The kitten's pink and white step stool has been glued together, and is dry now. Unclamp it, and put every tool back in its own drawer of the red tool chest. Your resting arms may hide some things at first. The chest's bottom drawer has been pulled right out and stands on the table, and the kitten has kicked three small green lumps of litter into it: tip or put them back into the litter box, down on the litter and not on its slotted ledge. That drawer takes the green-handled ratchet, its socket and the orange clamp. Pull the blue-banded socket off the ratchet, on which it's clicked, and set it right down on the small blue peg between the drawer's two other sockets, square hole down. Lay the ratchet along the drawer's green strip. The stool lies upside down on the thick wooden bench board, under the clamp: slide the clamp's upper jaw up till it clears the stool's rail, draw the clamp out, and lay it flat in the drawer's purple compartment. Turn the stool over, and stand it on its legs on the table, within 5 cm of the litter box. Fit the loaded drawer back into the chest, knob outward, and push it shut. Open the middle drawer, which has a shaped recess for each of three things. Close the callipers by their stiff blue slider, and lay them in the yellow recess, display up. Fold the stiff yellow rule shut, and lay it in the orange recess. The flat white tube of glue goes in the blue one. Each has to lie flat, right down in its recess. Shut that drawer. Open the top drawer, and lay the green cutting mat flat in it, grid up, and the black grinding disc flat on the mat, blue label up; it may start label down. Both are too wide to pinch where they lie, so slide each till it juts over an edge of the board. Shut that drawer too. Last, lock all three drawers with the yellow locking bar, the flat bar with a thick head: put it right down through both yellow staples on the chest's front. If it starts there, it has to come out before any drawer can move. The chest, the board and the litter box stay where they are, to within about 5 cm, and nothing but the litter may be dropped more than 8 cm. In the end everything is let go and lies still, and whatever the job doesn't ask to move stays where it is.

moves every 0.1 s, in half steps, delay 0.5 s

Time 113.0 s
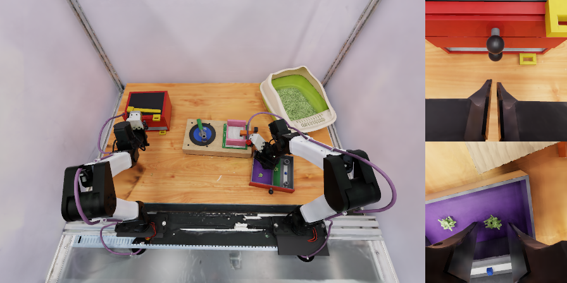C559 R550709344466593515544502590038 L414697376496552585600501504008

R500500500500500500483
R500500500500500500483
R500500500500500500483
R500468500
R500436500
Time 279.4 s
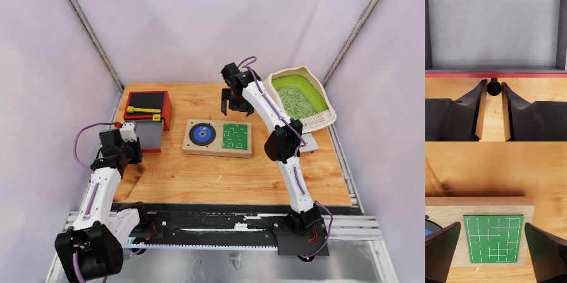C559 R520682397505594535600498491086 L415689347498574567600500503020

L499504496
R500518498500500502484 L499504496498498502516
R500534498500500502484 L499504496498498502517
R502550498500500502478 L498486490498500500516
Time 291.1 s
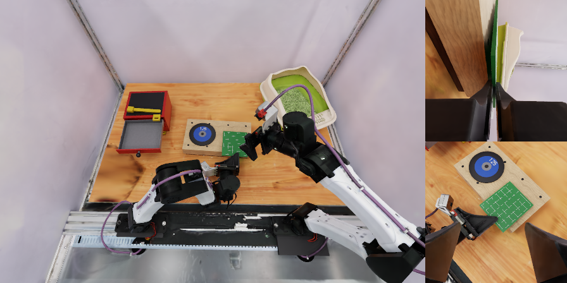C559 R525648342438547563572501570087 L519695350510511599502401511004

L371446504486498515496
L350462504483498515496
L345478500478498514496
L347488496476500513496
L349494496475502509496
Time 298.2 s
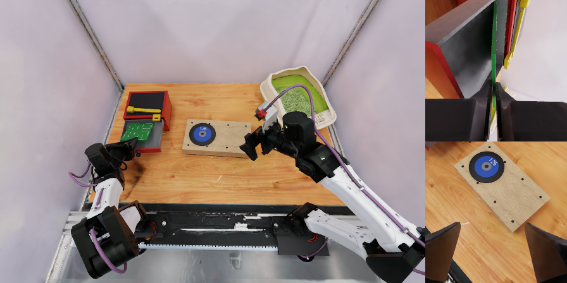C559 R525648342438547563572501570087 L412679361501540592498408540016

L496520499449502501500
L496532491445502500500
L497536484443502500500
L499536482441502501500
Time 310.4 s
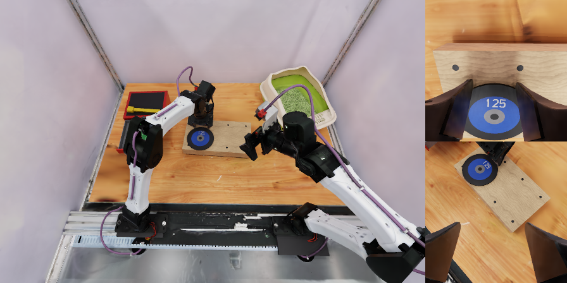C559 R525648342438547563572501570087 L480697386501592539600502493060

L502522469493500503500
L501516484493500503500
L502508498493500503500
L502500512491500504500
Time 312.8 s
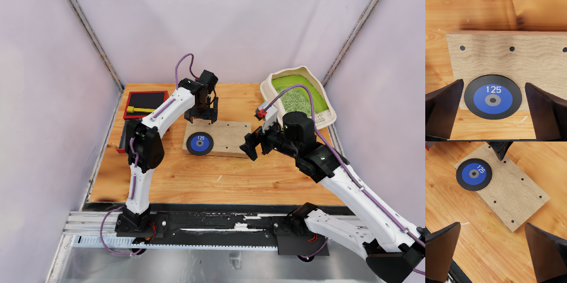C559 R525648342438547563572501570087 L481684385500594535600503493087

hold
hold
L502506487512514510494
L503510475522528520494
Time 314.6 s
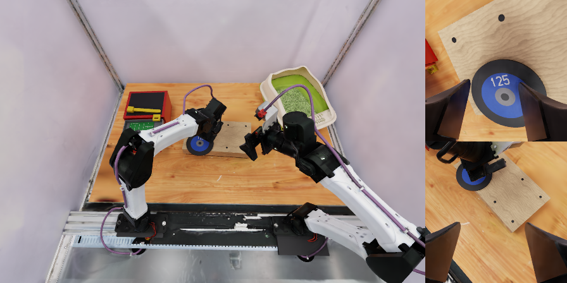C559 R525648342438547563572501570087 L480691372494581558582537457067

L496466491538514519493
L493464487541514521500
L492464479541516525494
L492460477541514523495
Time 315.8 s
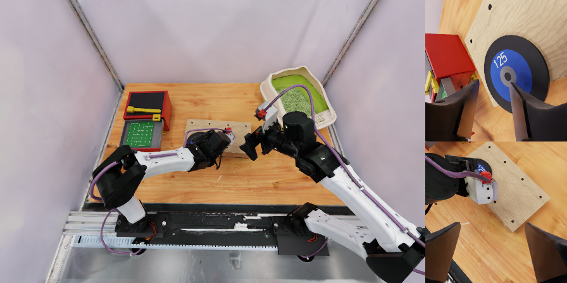C559 R525648342438547563572501570087 L478689363494553585545577455043

L532486443547502536500
L513498449541496535500
L485492462535488524500
L476488470531484515500
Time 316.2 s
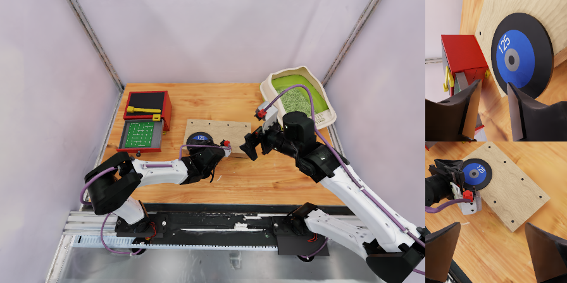C559 R525648342438547563572501570087 L474688358495539592529588464036

L476498472526486509500
L478510471520488507500
L477516476517490505500
L477518476515490503500
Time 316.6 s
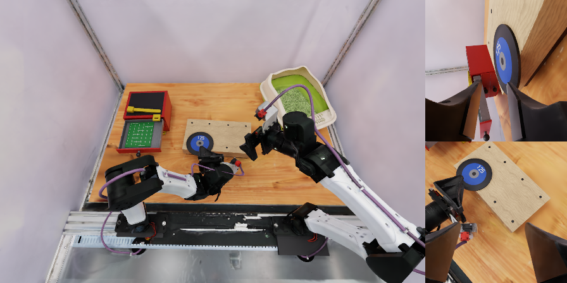C559 R525648342438547563572501570087 L482689351496520598506598480036

L479520475513492502500
L479522475511492502500
L478516490510492500500
L474514503510490500500
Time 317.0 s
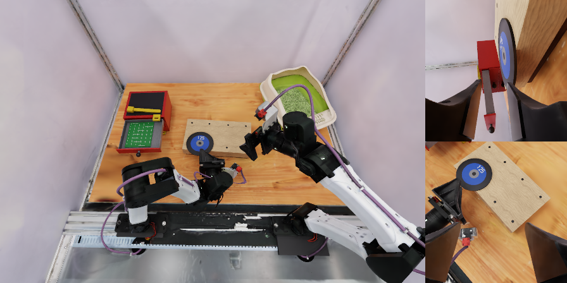C559 R525648342438547563572501570087 L482691349493513599500599487036

L473504519508492499500
L473496527506492497500
L472488538505492493500
L481490540503496493500
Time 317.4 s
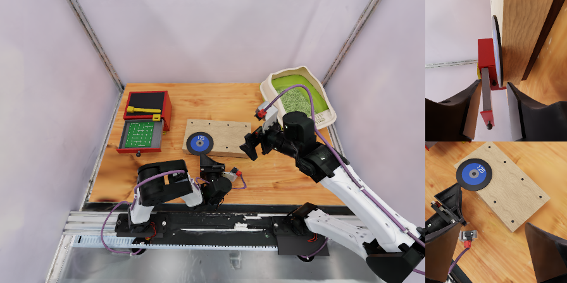C559 R525648342438547563572501570087 L482696347492509599497600491036

L491494526503500493500
L499496514503502493500
L503496504503502493500
L502496502503502493500
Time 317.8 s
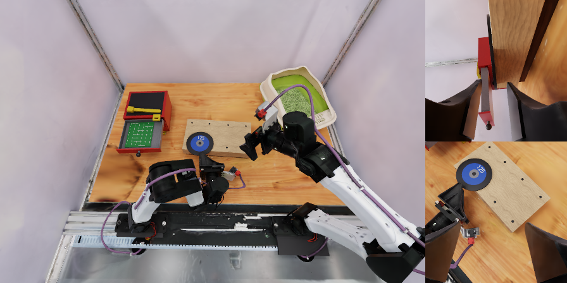C559 R525648342438547563572501570087 L479697351489506599495600493036

L500496500503500493500
L498496500503500493500
L498496500503500493500
hold
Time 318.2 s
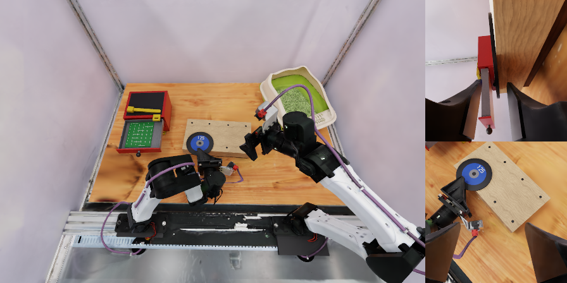C559 R525648342438547563572501570087 L478697354488506599495600493036

hold
L496502499
L496504499
L496504499
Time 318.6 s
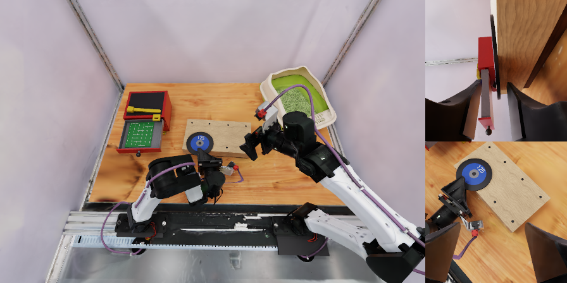C559 R525648342438547563572501570087 L478696354489506599497600494036

L496504499
L496502499
L496502499
L496502499
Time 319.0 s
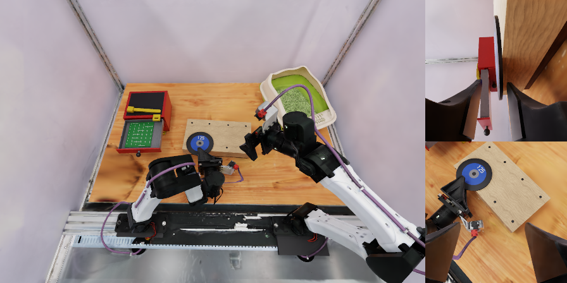C559 R525648342438547563572501570087 L479696354489505599499600495036

L496502499
hold
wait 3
L502500498
L501500494
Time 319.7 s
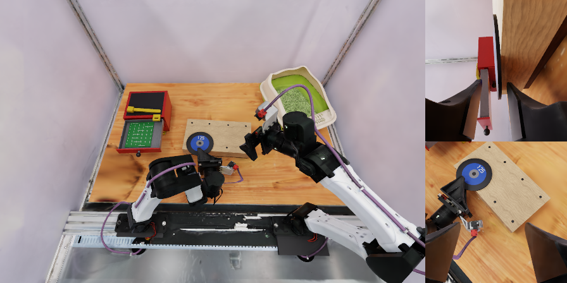C559 R525648342438547563572501570087 L478696354489505599498600495036

L501500494500500502464
L501500496498500502464
L501500496500500500477
L501500496
L501500496
L501500496
L499474496
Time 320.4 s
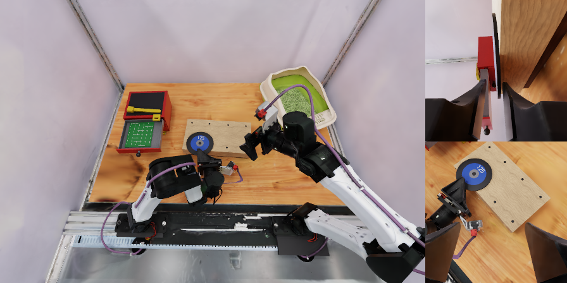C559 R525648342438547563572501570087 L478696354489505599498600495004

L496446499
R532502496497514496500 L461430499494496503496
R566504494493530495500 L427422503492494500496
R611508485486548492500 L387430507488490500496
R645510479480564490500 L362446512484488501496
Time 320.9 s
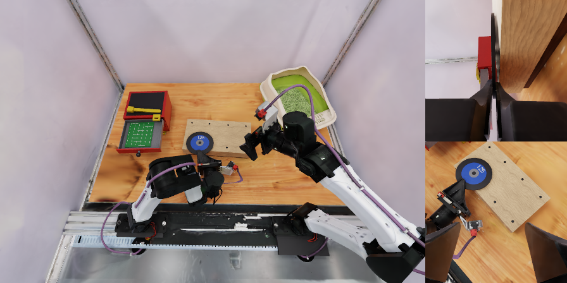C559 R525648342438547563572501570087 L478696354489505599498600494004

R662516472473572489500 L356450513478488504496
R665520467467574488500 L361448510476490502496
R666520465466576490500 L363454509474492501496
R666522461464574492500 L361470508470494502497
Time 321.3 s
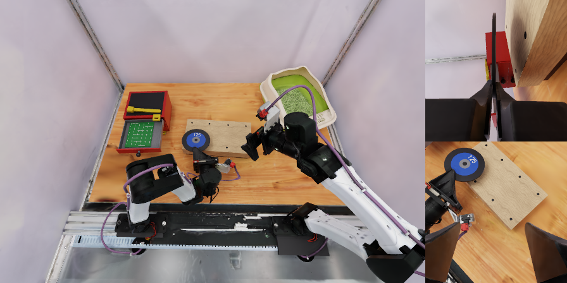C559 R530647341444548567577501564087 L469684353487508599497600492004

R661522456464572494500 L354496505466496502496
R656520453465568496500 L356510504464496501497
R626516454471556499500 L385510505465502498496
R599514461474542501500 L414504508469506496496
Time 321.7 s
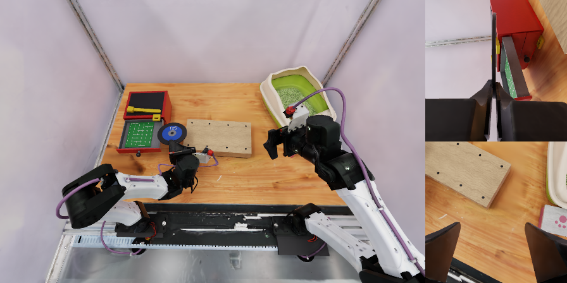C559 R554647340473557578595502532087 L445672355477514596503599486004

R548516473480520502500 L468496512479514496496
R515510483486504503500 L501480518493516495496
R498504488492496501500 L520472519503516495496
R494498489496496501500 L520468519507512497497
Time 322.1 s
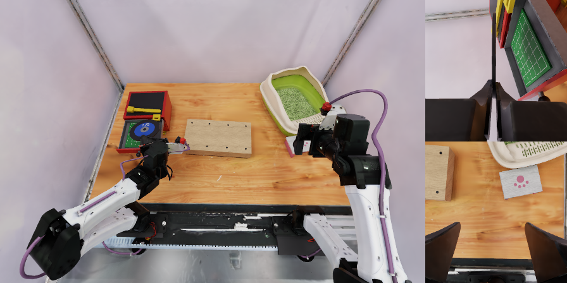C559 R581648336508567574599501489087 L418669355465527590508596475004

R494496491 L514462518511508496497
R495496493 L512458518514506497496
R495496495 L509458517514504497496
R495500497 L507466513512502498496
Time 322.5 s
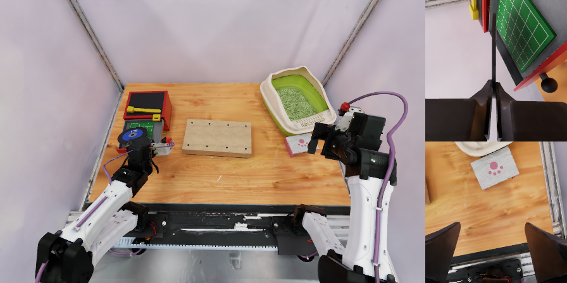C559 R588650334514572568598500479087 L412674354468540586509592461004

R497502496 L504476509510500498496
L501488506506500497496
L500494502
hold
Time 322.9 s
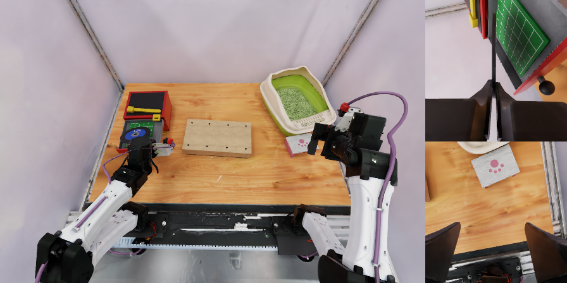C559 R587650333514572567598500479087 L413672355471539587508592461004

hold
hold
hold
hold
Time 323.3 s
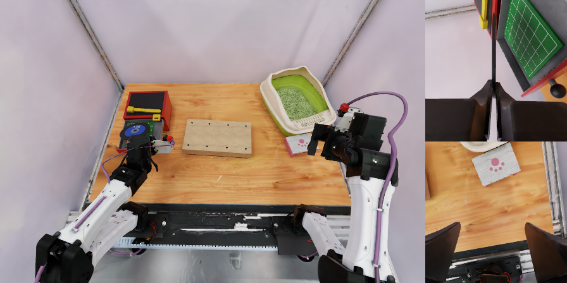C559 R587650333513573567598500480087 L414669356471536589508593465004

L496516511
L494530521
L496532521
L492542520
L493544516
L490548514
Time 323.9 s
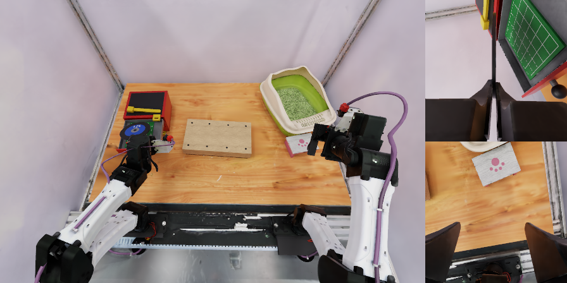C559 R587650333513573567598500480087 L414669356472536589509593465004

L492552510495500505496
L493546505495500505496
L493542503494500503496
L490538500494500503496
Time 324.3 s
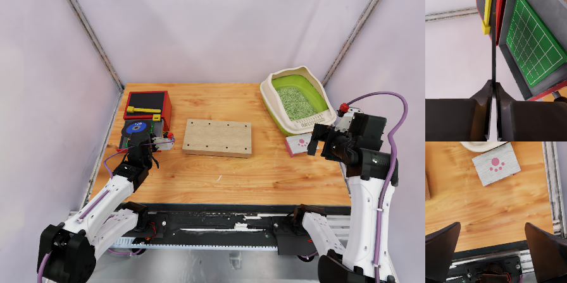C559 R587650333513573567598500480087 L414670361472534590510594467004

L488540500494500503496
L490544500493500503496
L491546498491500504496
L493542493491500504496
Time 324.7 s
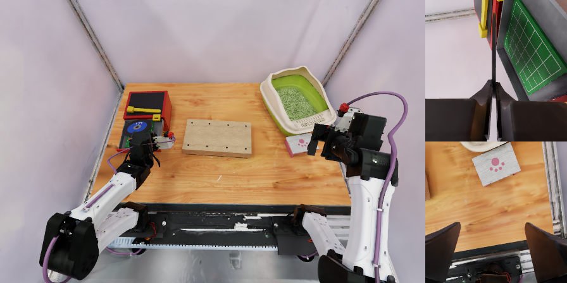C559 R587650333513573567598500480087 L414673363472534590510594468004

L492536489493500503496
L490536488493498503496
L490536488491498504496
L492536487491498504496
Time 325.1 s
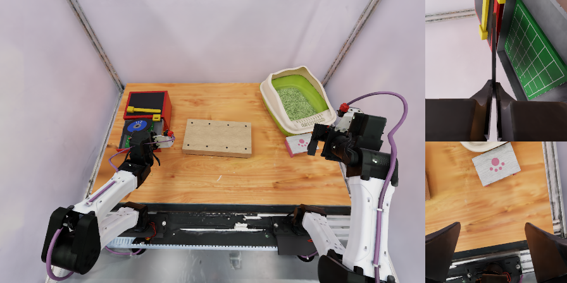C559 R587650333513573567598500480087 L413674365472533590510594468004

L492534487491500504496
L494524491493500503496
L496522491493500503496
L497522493490500502496
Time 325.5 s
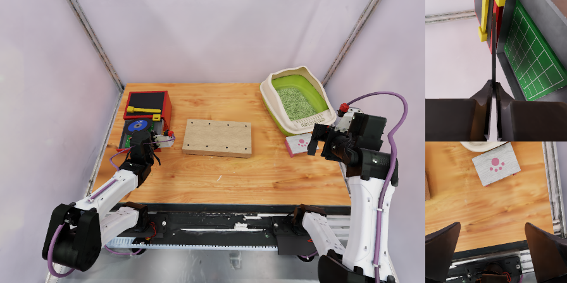C559 R587650333513573567598500480087 L413675365472533590510594469004

L497520493490500502496
L499520492490500502496
L497520493490498502497
L497520493490498502496
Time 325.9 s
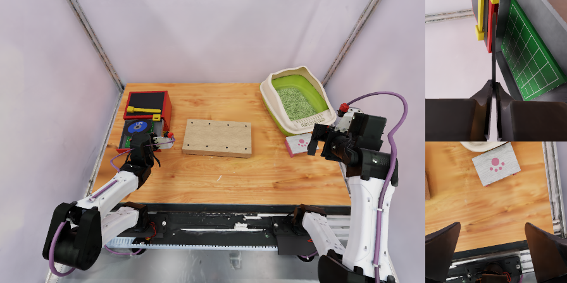C559 R587650333513573567598500480087 L412676365472532590510595469004

L499520492490500502497
L499520492490500502496
L499518494492500501496
L499516494492500501497
L499514494494500501496
L499514494494500501496
L499512496
L499512496
L500506492
L499502486498500500496
L503500483
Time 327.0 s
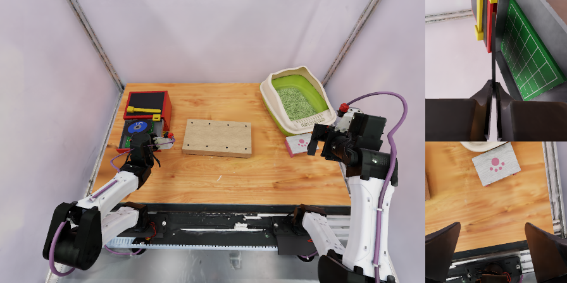C559 R587650333513573567598500480087 L412677365472533590509594469004

L505494483502500500496
L507470497514500497496
L506472501514500497496
L505476505512500498496
L506480509511500496496
L506484511509500496496
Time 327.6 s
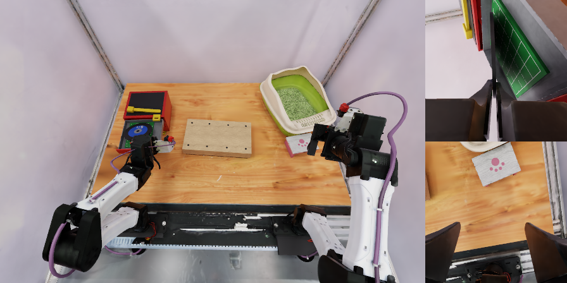C559 R587650333513573567598500480087 L412680362471538588508592462005

L507486513507500497496
L508484513509500496496
L508480513511500496496
L508480513511500496496
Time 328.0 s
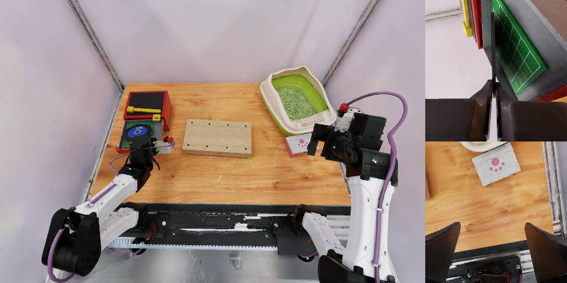C559 R587650333513573567598500480087 L412680361471538588508592463005

L508480511511500496496
L508480511509500496496
L508480511509500496496
L508480511509500496496
L508480509509500496496
L506480509509500496496
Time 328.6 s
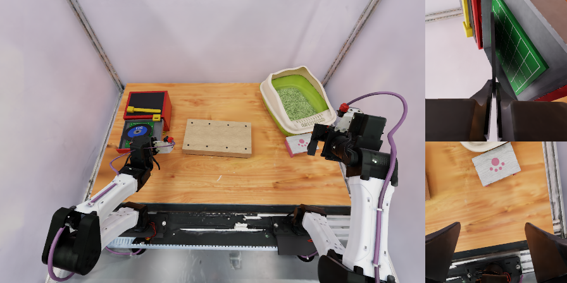C559 R587650333513573567598500480087 L412680362471538588508593463005

L505482507507500497496
L503484507506500499496
L503486507506502499496
L503486507
L503488506
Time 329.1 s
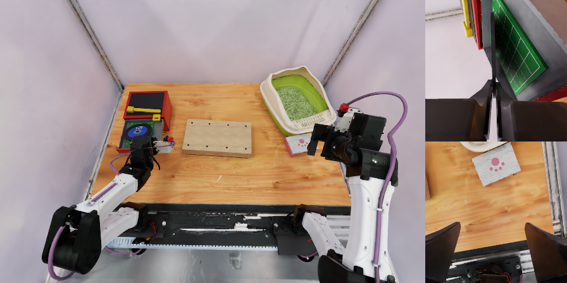C559 R587650333513573567598500480087 L412680362471537588508593463005

L503490506
L503488506
L501488504
L501488504
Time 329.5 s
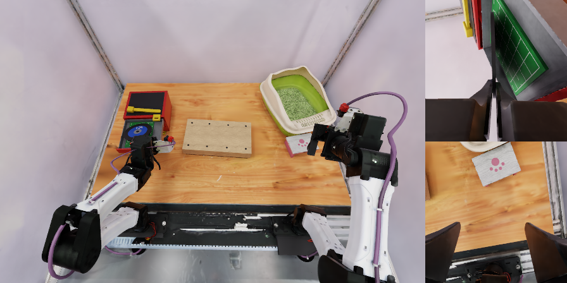C559 R587650333513573567598500480087 L412680362471537588509593464005

L501488504
L503490504
L503490504
L503490504
L501490504
L501490504
L503490504
L503492504
L503494504
L501494504
L501494504
L501492504502500500514
L501490504502500500511
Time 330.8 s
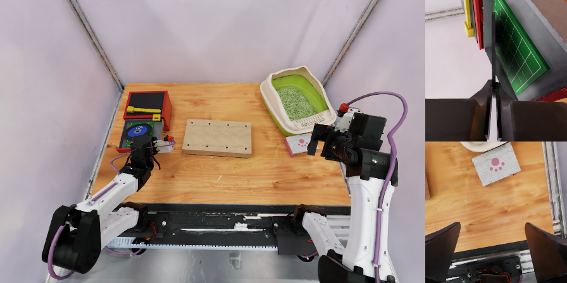C559 R587650333513573567598500480087 L412680362471537588508593464004

L499490504500498498517
L493486503498496498507
L493494503485496495507
L494504499474496491500
L491514496461494489500
L492528489455492486500
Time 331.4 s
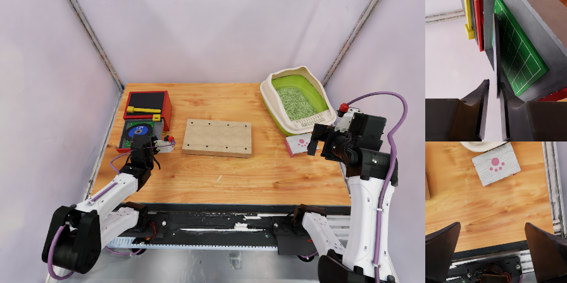C559 R587650333513573567598500480087 L413680362473537589508593463016

L493544485447492488500
L492550479445492488500
L492548477445494488500
L491544475446494486500
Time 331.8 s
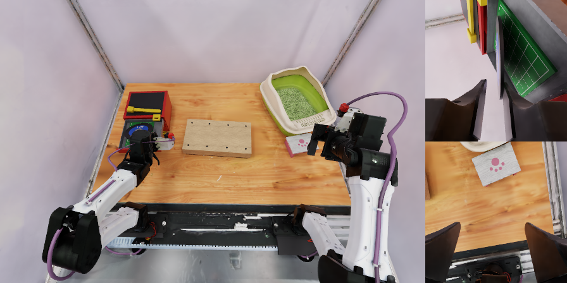C559 R587650333513573567598500480087 L413676364475544586510590457023

L491538475449494487500
L493538475451494487500
L495532474462494493500
L493526475475494495500
